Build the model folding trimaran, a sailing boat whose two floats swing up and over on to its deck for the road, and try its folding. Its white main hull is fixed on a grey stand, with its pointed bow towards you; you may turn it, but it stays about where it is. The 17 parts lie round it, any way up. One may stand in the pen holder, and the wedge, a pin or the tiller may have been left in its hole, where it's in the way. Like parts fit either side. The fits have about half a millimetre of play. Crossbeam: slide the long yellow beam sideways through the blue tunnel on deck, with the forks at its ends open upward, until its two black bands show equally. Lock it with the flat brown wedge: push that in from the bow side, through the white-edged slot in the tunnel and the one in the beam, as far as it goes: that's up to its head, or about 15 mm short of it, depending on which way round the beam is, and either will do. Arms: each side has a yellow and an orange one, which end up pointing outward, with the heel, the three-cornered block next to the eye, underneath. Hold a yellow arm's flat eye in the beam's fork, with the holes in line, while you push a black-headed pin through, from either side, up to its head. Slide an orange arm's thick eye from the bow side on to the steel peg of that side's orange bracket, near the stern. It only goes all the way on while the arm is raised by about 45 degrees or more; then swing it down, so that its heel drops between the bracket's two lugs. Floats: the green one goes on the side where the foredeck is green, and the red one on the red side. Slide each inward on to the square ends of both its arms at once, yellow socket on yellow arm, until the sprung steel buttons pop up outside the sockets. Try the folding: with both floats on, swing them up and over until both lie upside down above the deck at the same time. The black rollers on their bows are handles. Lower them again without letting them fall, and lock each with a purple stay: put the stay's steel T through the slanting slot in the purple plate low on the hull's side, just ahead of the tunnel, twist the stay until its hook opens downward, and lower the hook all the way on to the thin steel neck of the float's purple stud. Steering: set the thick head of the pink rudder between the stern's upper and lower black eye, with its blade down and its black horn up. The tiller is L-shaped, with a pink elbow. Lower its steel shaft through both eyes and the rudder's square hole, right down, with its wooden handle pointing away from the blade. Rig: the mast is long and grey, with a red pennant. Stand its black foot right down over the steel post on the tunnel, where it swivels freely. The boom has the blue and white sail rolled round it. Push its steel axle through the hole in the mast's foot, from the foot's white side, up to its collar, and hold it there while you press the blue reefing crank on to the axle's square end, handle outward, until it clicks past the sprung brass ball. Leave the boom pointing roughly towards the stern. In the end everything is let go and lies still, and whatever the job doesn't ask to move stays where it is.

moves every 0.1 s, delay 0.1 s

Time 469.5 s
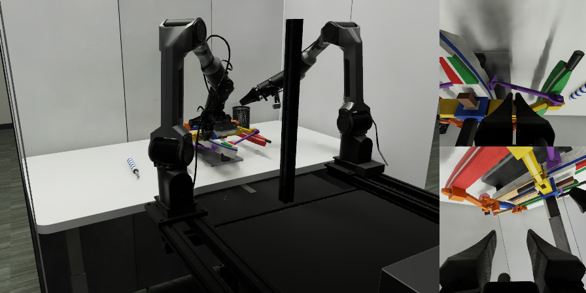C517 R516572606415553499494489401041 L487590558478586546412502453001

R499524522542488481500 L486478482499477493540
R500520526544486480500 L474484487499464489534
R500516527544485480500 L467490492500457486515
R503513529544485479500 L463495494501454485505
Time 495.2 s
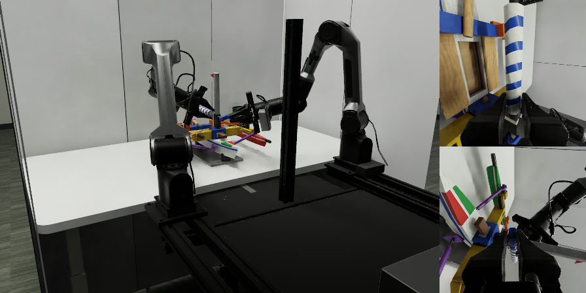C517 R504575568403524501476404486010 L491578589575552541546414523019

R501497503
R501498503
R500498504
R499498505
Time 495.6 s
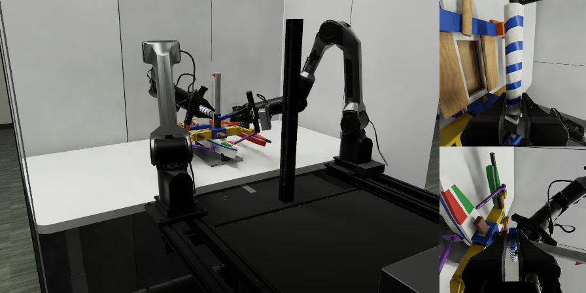C517 R504574569403524501476404487010 L491578589575552541546414523019

R500500500
R500500500500500500490
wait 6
R501500497500501500490
R502501495501502500490
R503501493501503501490
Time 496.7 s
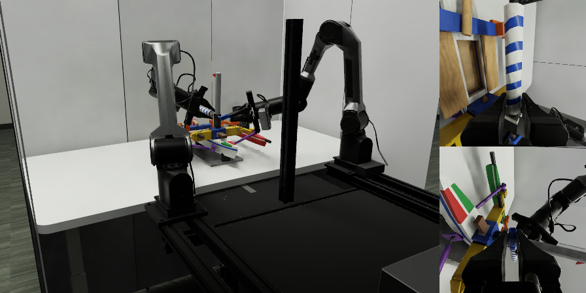C517 R504574569403524502476404487010 L491578589575551541546414524019

R504501491501504501490
R504502493501503500490
R503502495
R503502497
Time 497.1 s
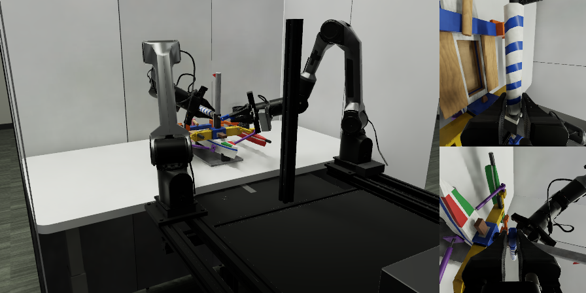C517 R505574567403523505477404487010 L491578589575551541546414524019

R502502499
R501502501
R500502502
R499502502
R499502503
R500502502
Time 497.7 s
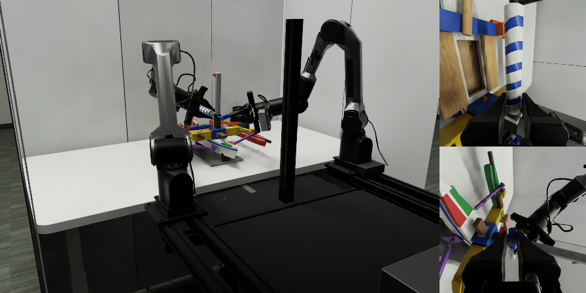C517 R504574567403522506477403487010 L491578589575552541546414524019

R500504501
R500504501
R500504501
R500504501
R500504501
R500504501
R501504501
R501503501
R501502501
R500502501
R500502501
R500502501
R500502501
R501502501
R501502501
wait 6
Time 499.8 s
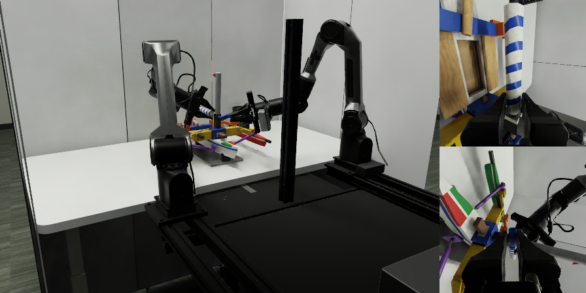C517 R505574568403523506476404487010 L491578589575552541546414524019

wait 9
R499500500
hold
R498500502
R498499504
R496499506
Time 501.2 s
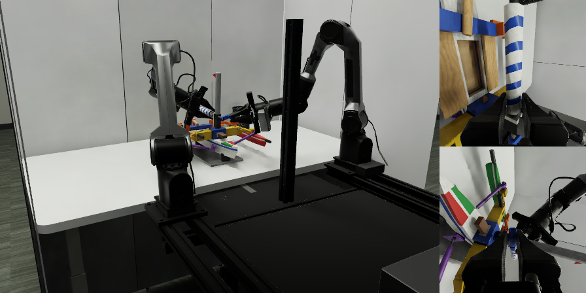C517 R504575568403523506476404487010 L491578589575552541546414524019

R496499508
R496499507
R495499508
R495499508
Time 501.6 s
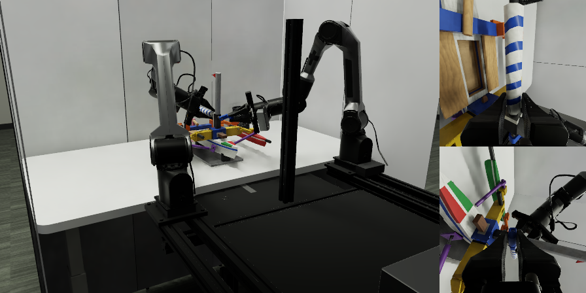C517 R504575570403523505476404487010 L491578589575552541546414524018

R494499509
R494499509
R495499509
R496499506
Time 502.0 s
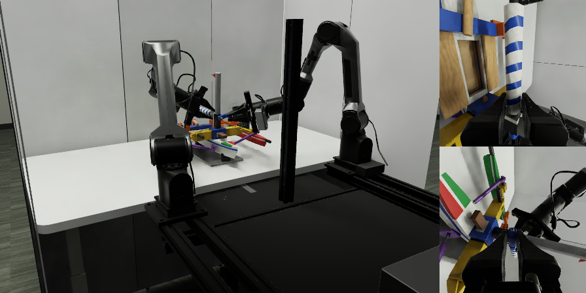C517 R502575572403523506476404488010 L491578589575552541546414524019

R498499503
R498499502
R498499503
R498499503
R498499503
R498499503
R498499503
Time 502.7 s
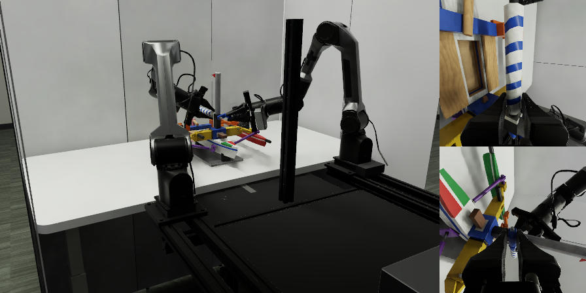C517 R502575572403523505476404487010 L491578589575552541546414524018

R498499502
R498499502
R498499502
R498499502
R498500502
R498500502
R498500503
R499500503
R499500503
R499500503
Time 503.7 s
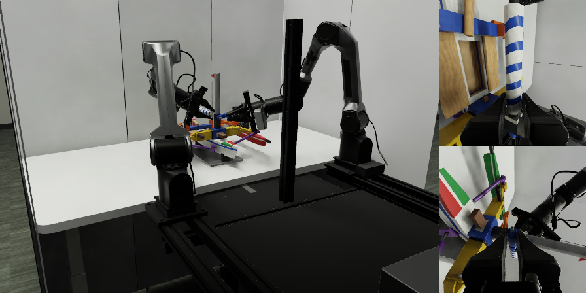C517 R502575572403523505476404487010 L491578589575552541546414524019

R498500503
R499500503
R499500503
R499500503
R499500503
R499500503
R499500503
R498500503500501501507
R498501503
R498501503
R500500500500500500500
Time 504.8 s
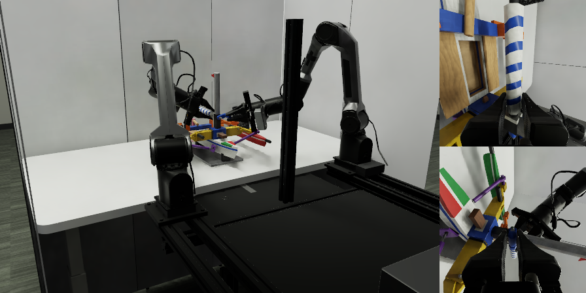C517 R502575573403523504477404487011 L491578589575552541546414524019

hold
R501500500
R502500500
R502499500
R503499500
R504499499
R505499499
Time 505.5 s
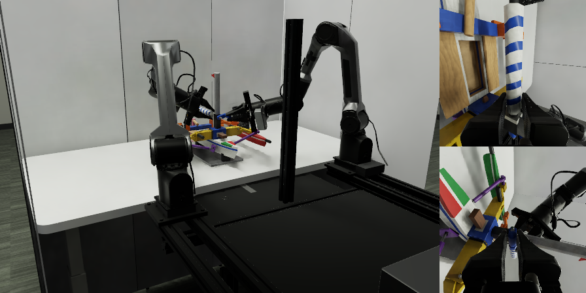C517 R502575572403523504477404487011 L491578589575552541546415524019

R504499499
R504499499500501500522 L500499500500500499522
R504499499500500500522 L500499500500500499522
R504499499500500500513 L499499500500500500517
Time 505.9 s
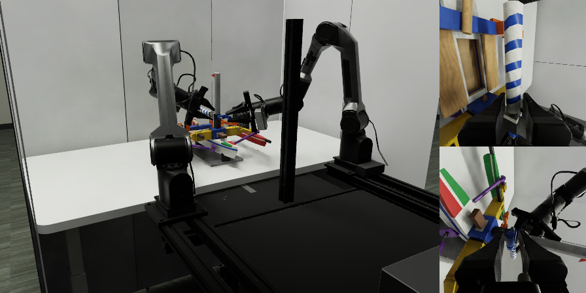C517 R502575573403523504477404487031 L493578587577551539545414524037

R504499499 L491500505
R504498499 L490500505
R504498498 L490499505
R503499498 L490499505
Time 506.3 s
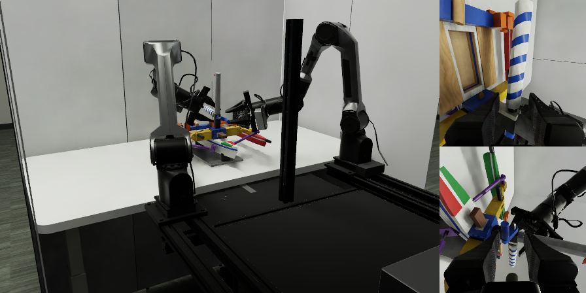C517 R502575573403523505477404487032 L494578587577551538545414524039

R508498498 L489499505
R513497498 L488498504
R525494498 L480493501502498501500
R535491497 L473489497502498501500
R534486509493509496528 L462477494503498503521
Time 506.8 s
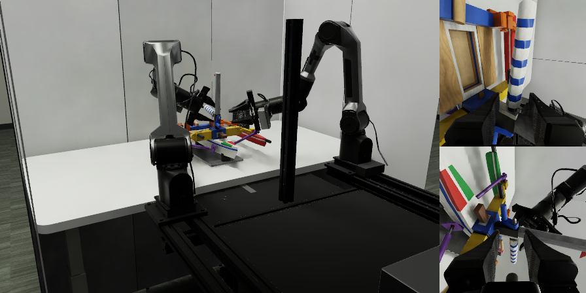C517 R508574574403524506475404487032 L493577586578551537544414524039

R528482520486518493528 L453468493505497504521
R519477530478527492516 L454450506513496509511
R514476535472533493500 L459435518520495512500
R512470531469535498500 L467428525524495514500
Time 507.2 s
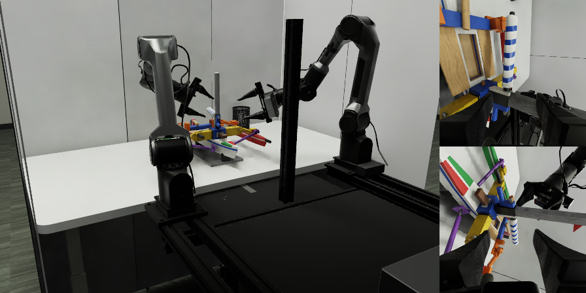C517 R516566584411536527468407517059 L484561586576551541550415513059

R513467523467535502500 L472428524524495514500
R518468512465533505500 L477427518523494515500
R521468504463531507500 L481425513523494516500
R525470494462529508500 L491421503523495518500
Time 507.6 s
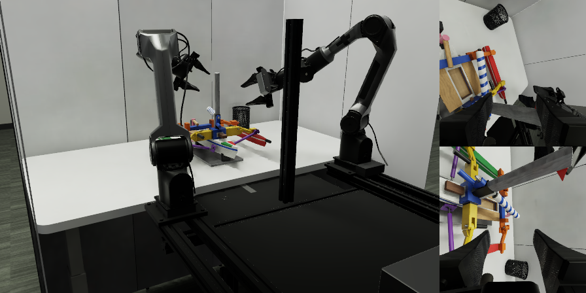C517 R520557589421545542483418554059 L482542589570551550561421496059

R527472487461528509500 L498419496523496520500
R529475476460525509500 L504422486522495522500
R530478468459523510500 L508425479520494522500
R533480461459521509500 L507428471520492522500
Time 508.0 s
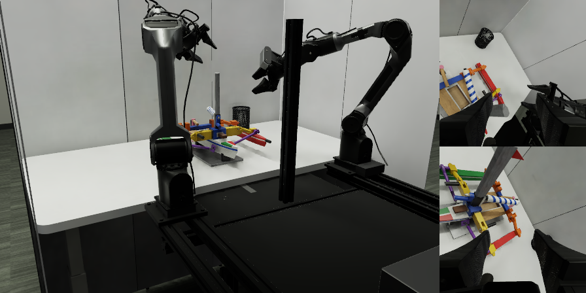C517 R528548583430556545512448584059 L489519583561555558576439478059

R535481457459520508500 L505429467520490521500
R533485456463516506500 L499432460521488519500
R530488458468512504500 L495433456522487516500
R523493468477507502500 L487447449519486514500
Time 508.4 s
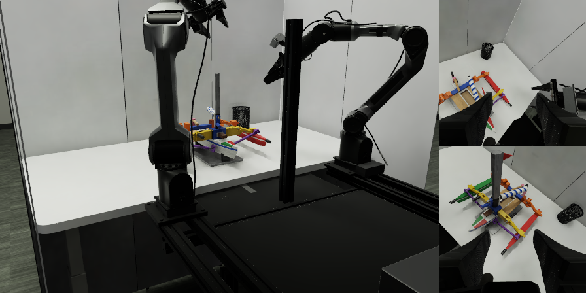C517 R539542571435568534534487593059 L496500567546557568588463472059

R517495476484504501500 L482461443517485513500
R509496485492501501500 L477494446510487513500
R504497491497500501500 L474518450505489512500
R502497494 L473538460500491512500
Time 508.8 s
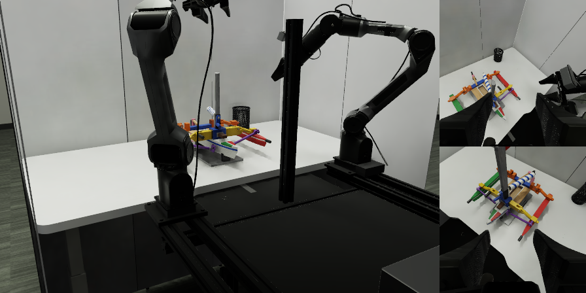C517 R542541565436572527539500592059 L494498544530559575595480477059

R501497496 L475546466498493511500
R502497498 L475551471499495511500
R502497498 L475554474499496511500
R502497499 L476554484501498510500
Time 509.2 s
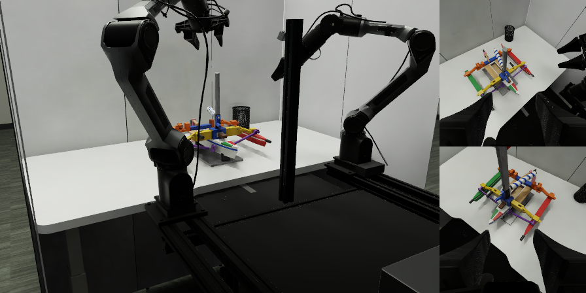C517 R542541565436572527539501592059 L486523528517572567598495481059

R502497499 L478553495503499509500
R501497499 L483540512506498505500
R501497498 L485527524508498501500
R501497498 L489510527510497499500
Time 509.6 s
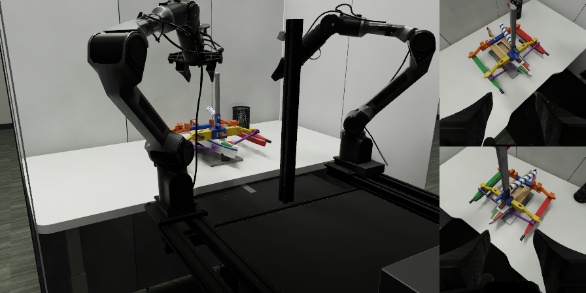C517 R542541565436572527539501592059 L481539526511576564598502481059

R502498499 L492501523510498497500
R502497499 L495493518509498497500
R501497499 L496489515508498498500
R501498498 L497487514508498498500
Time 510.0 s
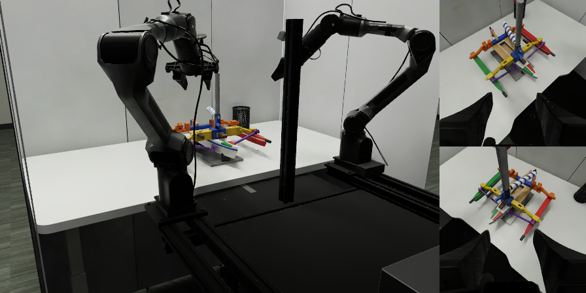C517 R542541565436572527539501592059 L480543528512574566598502481059

R501498498 L497487513508498498500
R502498499 L497487513508498498500
R502497499 L497487513508498498500
R501498499 L496487513508497498500
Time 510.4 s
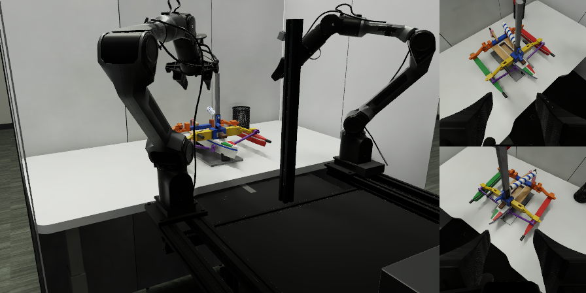C517 R542541565436572527539501592059 L480543529512574566598502481059

R501498498 L496487512507497498500
R501497498 L496487512507497498500
R502498498 L496487512507498498500
R502498499 L496487512507498498500
R501498499 L496487512507497498500
R501498499 L496487512508497499500
